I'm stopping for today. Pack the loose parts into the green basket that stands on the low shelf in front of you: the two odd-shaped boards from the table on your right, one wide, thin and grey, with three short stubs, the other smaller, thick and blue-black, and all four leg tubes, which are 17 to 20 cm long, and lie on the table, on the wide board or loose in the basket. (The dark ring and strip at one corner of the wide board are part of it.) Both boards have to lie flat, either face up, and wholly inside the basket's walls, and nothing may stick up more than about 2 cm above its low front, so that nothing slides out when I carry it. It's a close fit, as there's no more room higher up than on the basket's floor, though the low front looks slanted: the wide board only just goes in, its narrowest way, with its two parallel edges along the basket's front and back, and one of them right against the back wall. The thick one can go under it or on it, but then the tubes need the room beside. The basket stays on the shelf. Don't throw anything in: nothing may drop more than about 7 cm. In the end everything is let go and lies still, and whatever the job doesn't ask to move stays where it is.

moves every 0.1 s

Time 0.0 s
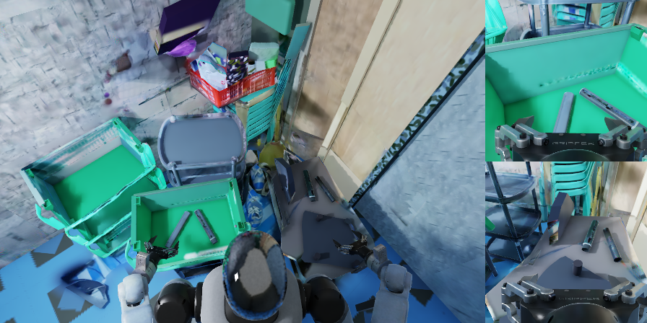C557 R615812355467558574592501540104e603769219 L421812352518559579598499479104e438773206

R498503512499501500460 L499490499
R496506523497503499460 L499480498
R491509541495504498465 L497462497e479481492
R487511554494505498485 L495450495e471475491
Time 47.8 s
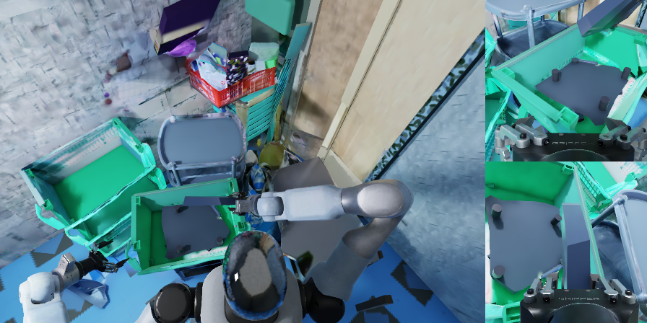C557 R488771376450576541501452588043e593656326 L383787332549565558577500436104e395730211

R423496500508484498490e447507535
R423497500508484498490
R429512499508485499490
R436527499508486500490e450534538
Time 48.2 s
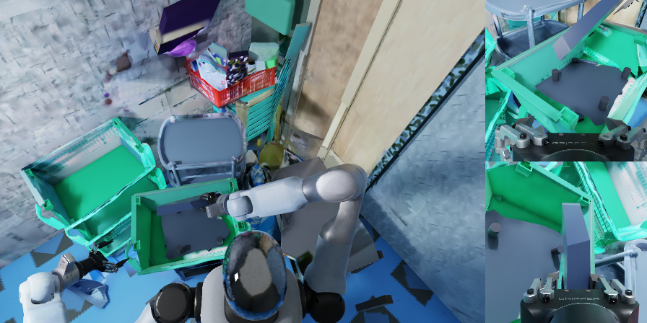C557 R455776375443573537476442578043e568662341 L383787332549565558577500436104e395730211

R458545496505491500490e467549543
R473551495503495502490
R486549495502496501490
R490542496501497501490e494548525
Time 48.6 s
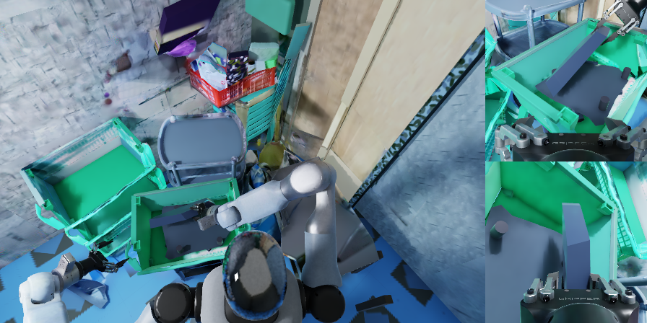C557 R446796373440572535469439573043e557679354 L383787332549565558577500436104e395730211

R493527500e506545522
R494518500500500502490
R493505500
R496499502e502506502
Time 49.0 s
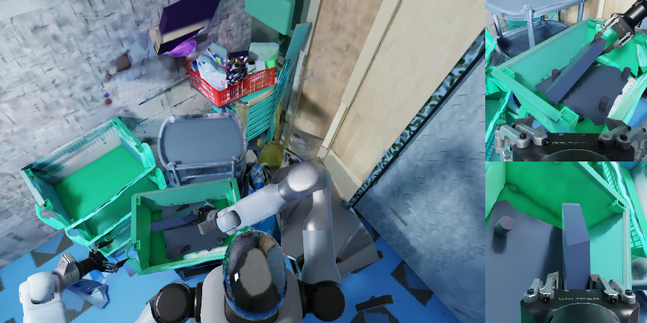C557 R444804373439571535469438573043e558690359 L383787332549565558577500436104e395730211

R498496502e503504502
R497495502
R497496501
R497496501
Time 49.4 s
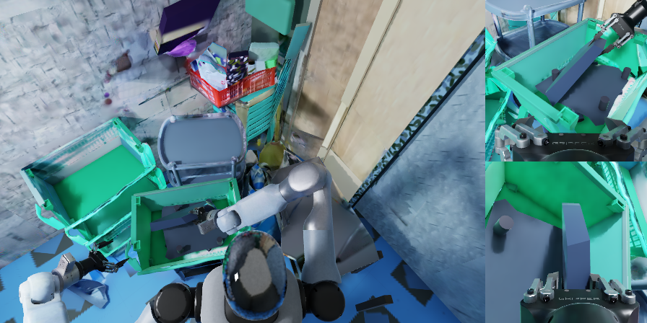C557 R444803373439571535470438573043e559691360 L383787332549565558577500436104e395730211

R498496501
R498497501
R499498501
hold
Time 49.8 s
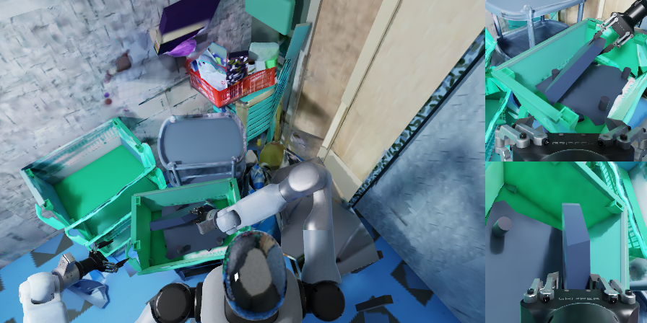C557 R444803373438571535470438572043e558691360 L383787332549565558577500436104e395730211

hold
R500507502
R499514503
R501521502
R501522501e505529509
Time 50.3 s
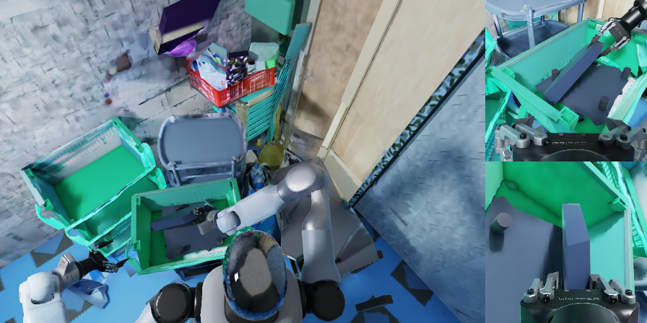C557 R443807374438570535470437572043e558695361 L383787332549565558577500436104e395730211

R501520502e508531509
R501518502
R499510500499500500514
R500505499500500499512
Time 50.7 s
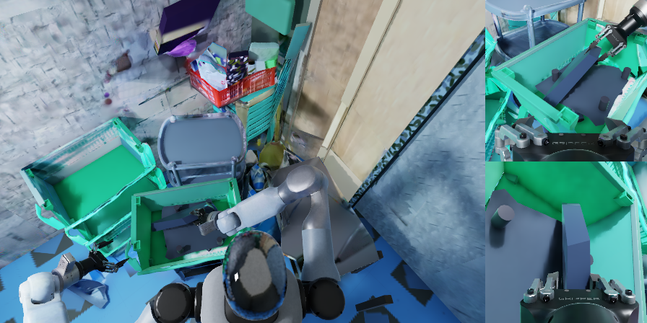C557 R443812375438570536470437572047e559702363 L383787332549565558577500436104e395730211

R501502498500500499511
R502504497
R503504497
R503504497
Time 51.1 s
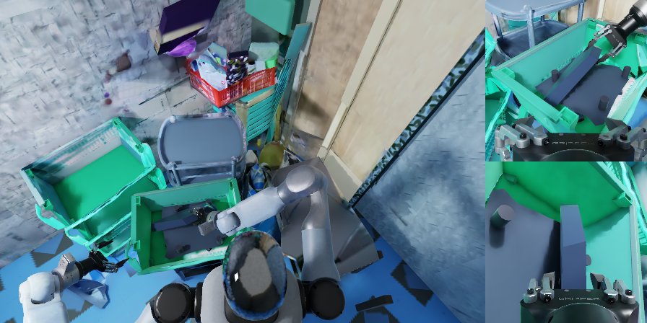C557 R443812375438570536470437572054e559702363 L383787332549565558577500436104e395730211

R502504497
R506506493499500499533
R511507489500500500533
R513510486500500500524e513515503
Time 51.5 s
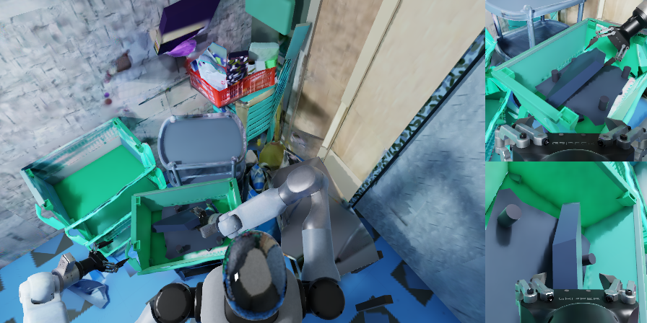C557 R445814373438570536470437572083e560704363 L383787332549565558577500436104e395730211

R512513484499500499507e512518503
R509515485499500500506
R507515488500499501505
R508519489
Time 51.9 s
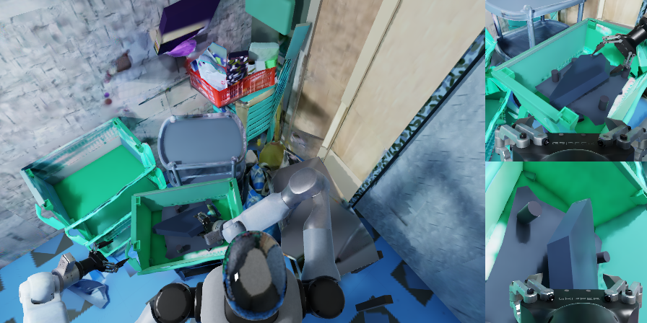C557 R449820368438570535470437572091e563710364 L383787332549565558577500436104e395730211

R507519490
R506517491
R505514492e504517501
R506503493e508510500
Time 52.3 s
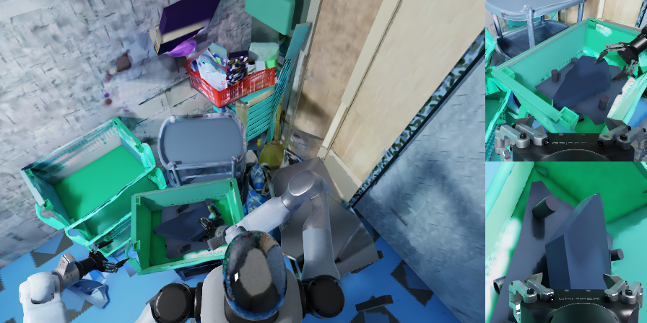C557 R452826365438570535470437572091e564715365 L383787332549565558577500436104e395730211

R508494494
R508488494
R509488494
R508489494
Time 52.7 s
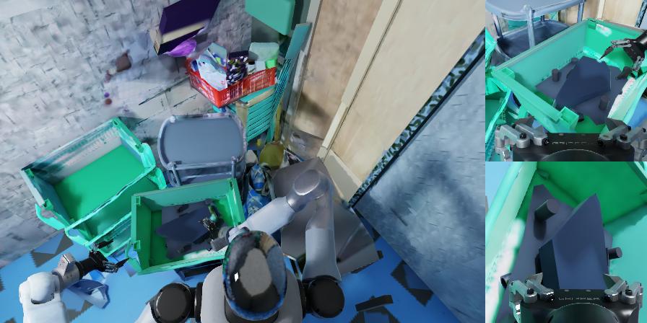C557 R455823363438570535470437572091e567714364 L383787332549565558577500436104e395730211

R507491495
R504496497
R501498499
hold
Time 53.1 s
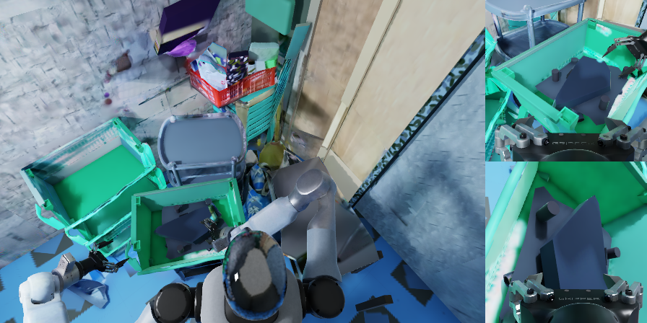C557 R456820362438570535470437572091e570711364 L383787332549565558577500436104e395730211

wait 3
R501488499
R503475499
R509458500495505502512
R516448501489510504512
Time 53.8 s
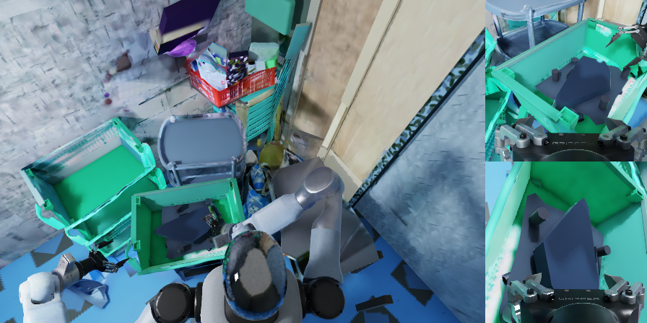C557 R460809362439571535475441577097e576705361 L383787332549565558577500436104e395730211

R520452505484515507509e541467484
R522463506482518508500e539472482
R528469509482519508500
R531470510481519509500
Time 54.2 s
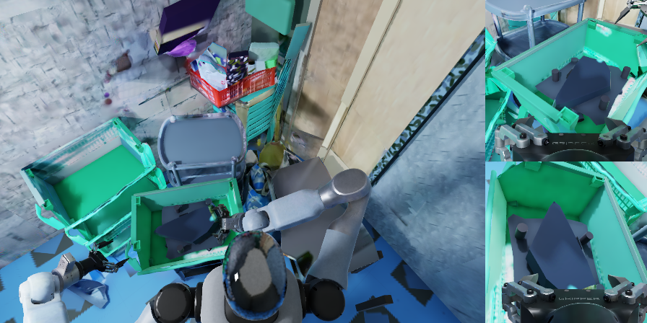C557 R470794364440573531504463593103e596697352 L383787332549565558577500436104e395730211

R543474511482520509500e558489466
R552478512484521509500e561489456
R564488512489518507500
R569495511493515506500
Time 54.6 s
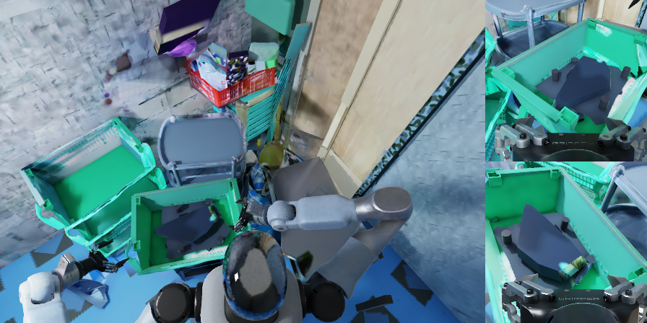C557 R489787369439572533530483594103e618695337 L383787332549565558577500436104e395730211

R571499510494515505500
R570499510495515505500
R565499510495514505500
R560500510495513505500e532530426
